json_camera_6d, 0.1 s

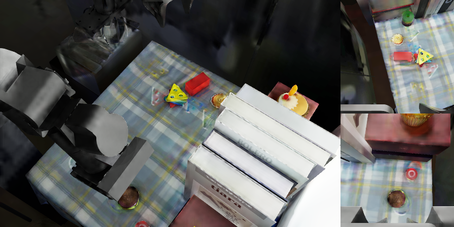R -113 125 603, 41 65 64, -54 73 -41, 33. L 8 -234 753, 34 79 50, -78 54 -32, 73. Camera 678, 0 -51 -86
{"right": {"position": [-0.113, 0.125, 0.603], "rotation": [0.735, 0.180, -0.653, -0.543, 0.734, -0.408], "gripper": 0.033}, "left": {"position": [0.008, -0.234, 0.753], "rotation": [0.521, 0.282, -0.806, -0.781, 0.538, -0.318], "gripper": 0.073}}

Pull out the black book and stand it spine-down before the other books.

{"right": {"position": [-0.091, 0.072, 0.554], "rotation": [0.661, -0.024, -0.750, -0.447, 0.791, -0.418], "gripper": 0.028}, "left": {"position": [0.008, -0.234, 0.753], "rotation": [0.521, 0.282, -0.806, -0.781, 0.538, -0.317], "gripper": 0.074}}
